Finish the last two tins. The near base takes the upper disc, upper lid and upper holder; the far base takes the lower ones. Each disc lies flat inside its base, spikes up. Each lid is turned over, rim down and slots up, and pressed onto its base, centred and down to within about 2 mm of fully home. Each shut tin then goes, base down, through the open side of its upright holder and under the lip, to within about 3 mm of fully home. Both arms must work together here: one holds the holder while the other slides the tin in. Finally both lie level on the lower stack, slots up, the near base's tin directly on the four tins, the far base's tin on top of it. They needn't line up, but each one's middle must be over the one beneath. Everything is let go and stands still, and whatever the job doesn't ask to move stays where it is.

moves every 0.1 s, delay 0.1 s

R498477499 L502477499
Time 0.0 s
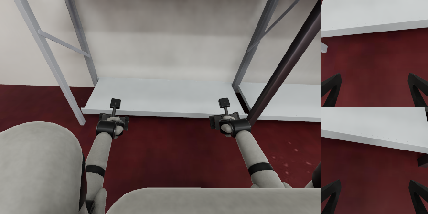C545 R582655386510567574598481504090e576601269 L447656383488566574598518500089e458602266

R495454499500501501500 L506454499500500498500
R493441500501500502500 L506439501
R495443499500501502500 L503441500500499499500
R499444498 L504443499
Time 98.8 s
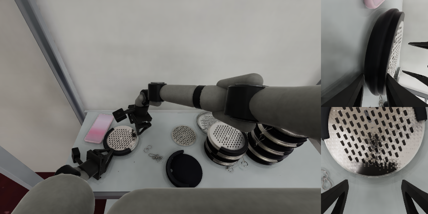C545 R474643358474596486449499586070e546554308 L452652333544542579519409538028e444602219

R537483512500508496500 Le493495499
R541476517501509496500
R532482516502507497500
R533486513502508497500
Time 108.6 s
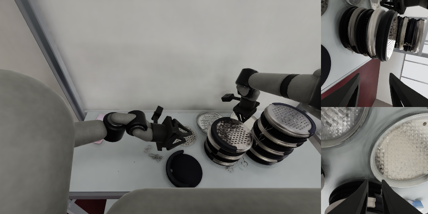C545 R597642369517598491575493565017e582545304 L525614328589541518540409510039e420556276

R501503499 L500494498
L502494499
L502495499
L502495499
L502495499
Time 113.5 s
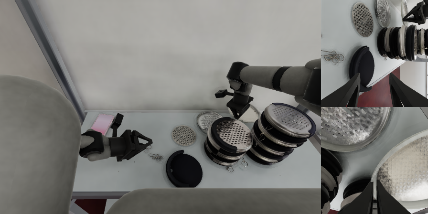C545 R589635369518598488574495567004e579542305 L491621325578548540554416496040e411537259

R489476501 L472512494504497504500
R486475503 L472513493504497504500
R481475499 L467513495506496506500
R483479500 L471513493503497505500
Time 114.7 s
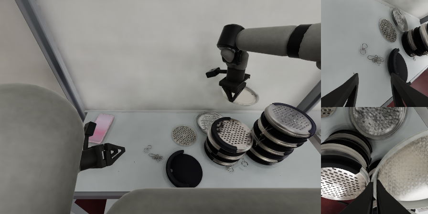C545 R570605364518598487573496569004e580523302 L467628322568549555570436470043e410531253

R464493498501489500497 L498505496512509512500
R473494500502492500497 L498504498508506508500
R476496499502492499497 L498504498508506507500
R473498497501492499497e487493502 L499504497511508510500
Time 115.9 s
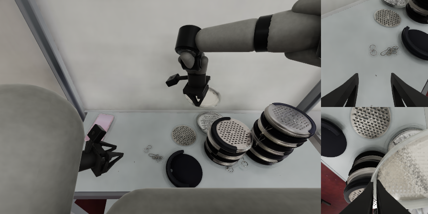C545 R536605356520598493544497590004e566518305 L466629322567550554568488428043e410533254

R463506499502489500497 L500502498513509511500
R472502500502492500497 L501501499509506507500
R478510501501493500497 L501501500509506506500
R479518502502492500497 L501500500512508508500
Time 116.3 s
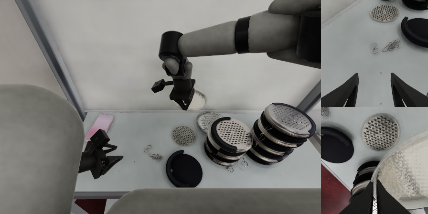C545 R524608354521598496534496594004e558519306 L466630321567552554560506420043e410534254

R473524500501490500497 L500500500514510510500
R478517499501493500497e481507502 L500499500510507507500
R481518501501494501497e482508502 L500498502510506507500e497504498
R480521503502494501497 L500498502513508509500e497504498
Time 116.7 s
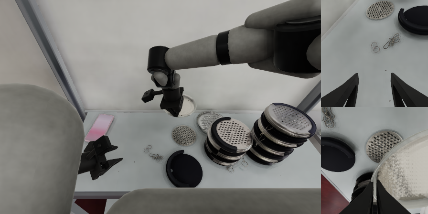C545 R516616352521598498524497597004e552523307 L466629322567551554548525416043e410535254

R477527503502492500497 L502504493512509510500
R483521499500494500497 L498509489506506507500
R482520499500494501497 L498503497503502502500
R480523502501493500497 L499502498
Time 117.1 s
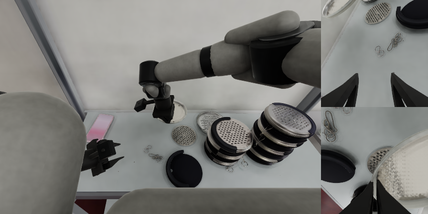C545 R509625352521598501516496599004e546529308 L467629322567550554536541416043e409536254

R479531500501493500497 L499502498
R480521496500494501497 L500501498
R481520498500494501497 L500501498
R481524502501493500497
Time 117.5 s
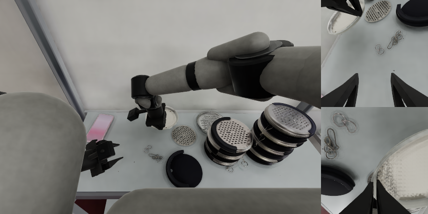C545 R502634351521598503507495600004e540536307 L467629322567551554536542417043e409536254

R480529499500493500497
R481520495499495502497
R487516498500497501497
R494516503
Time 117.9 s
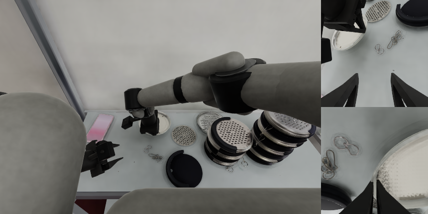C545 R495643350521598504500495600004e534543306 L467629321567550554536542417043e409536254

R497517501500498500497
R496513499
R495510501
R498509502
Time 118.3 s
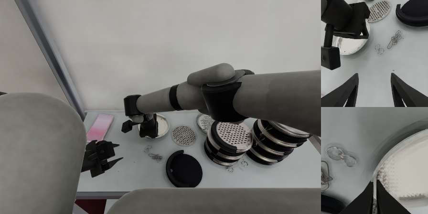C545 R495649350521598505499495600004e531547304 L467629321567550554536542417043e409536254

R500508502
R499507502
R499507502
R499508501
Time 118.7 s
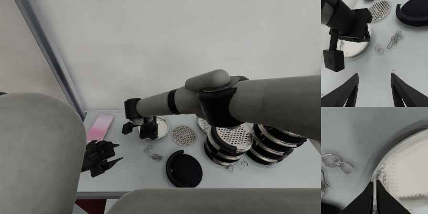C545 R495653351521598505499495600004e530550303 L467629321567550554536542417043e409536254

R499506501
R499504499
R499502499e504504501
R499502499e504503502
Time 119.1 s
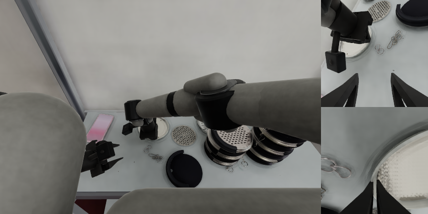C545 R494654351521598506499494600004e529551303 L467629321567550554536542417043e409536254

R500501498
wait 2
R501500499
R501499500
R501499500500500500517
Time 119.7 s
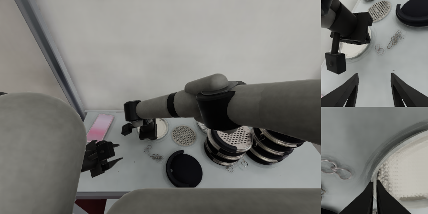C545 R494654351521598506498494600004e530552303 L467629321567550554536542417043e409536254

R501499500500500500517
R500498500500500500513
R498497501
R497497501
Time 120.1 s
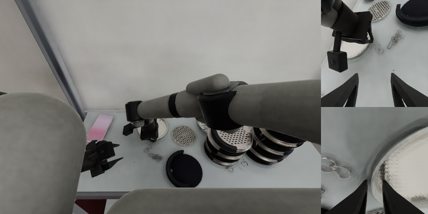C545 R495655351521598505498495600020e530552304 L467629321567550554536542417043e409536254

R498497501
R498498501
R499487501
R500475501
R515478505501505502520
R533488508501509504520
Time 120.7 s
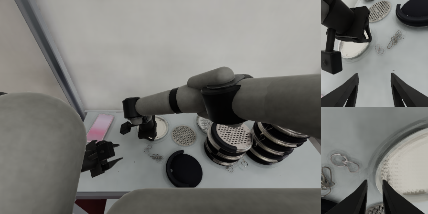C545 R493649349519598504498496600024e533548305 L466629321567550554536542417043e409536254

R549496510501512503511
R537498509501509501500
R530496507501508502519
R528495503501508505519
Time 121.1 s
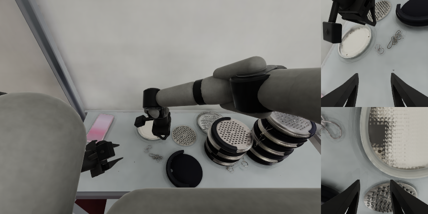C545 R507648352515599502512497599043e547546308 L467629321567550554536542417043e409536254

R539494506501510505511e544498501
R534497508501508502500
R533498506501508502520
R529499501500508504519
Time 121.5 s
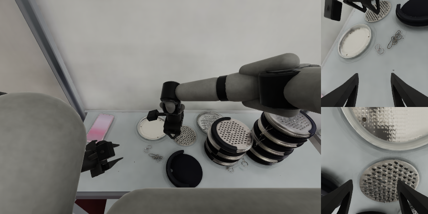C545 R518645354509600501523497597063e560544309 L467629321567550554536542417043e409536254

R532498502500509504510
R531499505501508503500
R520502503501506503514
R513505502500504503514
